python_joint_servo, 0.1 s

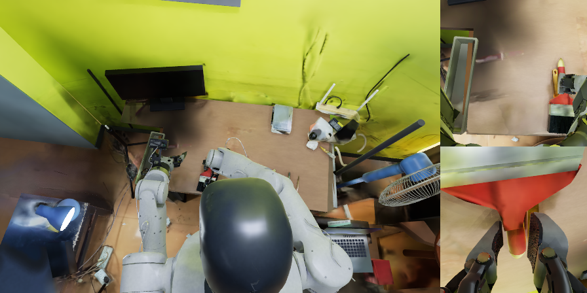R joints -13 -104 -46 -35 -97 -33 -15, 457 78 20, 16 20 -97, 23 94 24, 25. L joints 89 -85 -92 -126 78 -7 -63, 458 233 284, 81 -14 -57, -16 -99 2, 121. Camera 79 26 1359, 34 0 -94, -4 -100 -1
right.servo_j([-0.224, -1.822, -0.807, -0.612, -1.699, -0.574, -0.270])
right.gripper.move(0.025)
left.servo_j([1.555, -1.483, -1.612, -2.207, 1.358, -0.116, -1.099])
left.gripper.move(0.121)

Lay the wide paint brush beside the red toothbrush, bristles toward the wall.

right.servo_j([-0.223, -1.822, -0.808, -0.614, -1.696, -0.573, -0.267])
right.gripper.move(0.000)
